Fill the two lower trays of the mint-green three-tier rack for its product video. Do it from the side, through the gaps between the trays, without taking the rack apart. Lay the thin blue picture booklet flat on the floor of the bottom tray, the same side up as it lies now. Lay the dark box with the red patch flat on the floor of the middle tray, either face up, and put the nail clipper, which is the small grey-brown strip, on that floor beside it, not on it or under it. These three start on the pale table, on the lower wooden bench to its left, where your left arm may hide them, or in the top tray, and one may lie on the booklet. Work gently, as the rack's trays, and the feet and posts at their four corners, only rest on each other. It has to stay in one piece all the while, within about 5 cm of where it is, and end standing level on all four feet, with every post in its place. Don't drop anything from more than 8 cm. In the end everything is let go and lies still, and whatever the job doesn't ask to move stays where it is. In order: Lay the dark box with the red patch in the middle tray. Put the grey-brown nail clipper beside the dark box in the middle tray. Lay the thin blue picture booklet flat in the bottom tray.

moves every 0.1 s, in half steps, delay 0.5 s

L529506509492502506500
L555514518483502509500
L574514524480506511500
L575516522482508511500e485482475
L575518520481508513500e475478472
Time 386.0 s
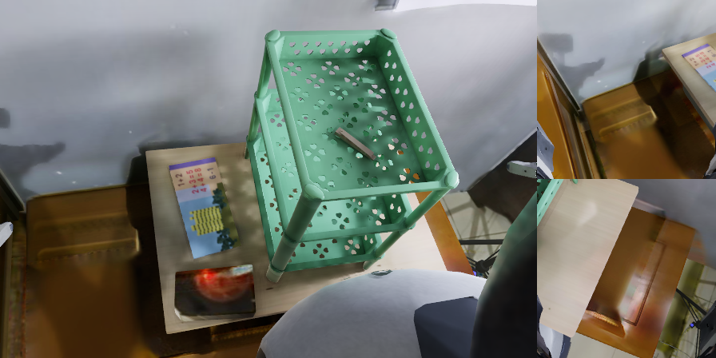C559 R638650364455560566583500556127e659656257 L423642317518527595598496483127e466659213

L574522518480510513500
L576526512485518510500
L573530507488524507500
L562530504490522505500e472478483
L559534497493526504500e468472480
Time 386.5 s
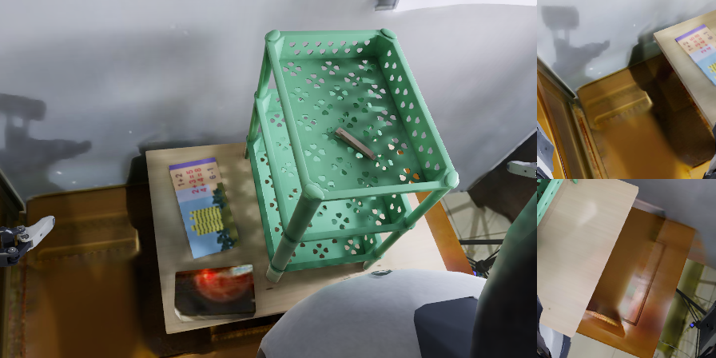C559 R638650364455560566583500556127e659656257 L435645322517542589598502481127e465658211

L561544491491532502500
L542534492494522500500
L538532492496524499500
L548538487496532499500e473478494
L551548484497536497500e466474494
